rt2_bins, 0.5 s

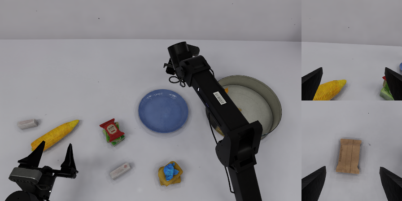R 577 -138 94, 63 -21 -75, -31 -95 1, 71. L 239 284 142, 99 -11 1, -11 -99 9, 88. Camera 16 -1 788, 52 1 -86, 2 -100 0

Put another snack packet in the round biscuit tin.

0 134 133 123 128 123 121 46 128 128 128 128 128 128 0
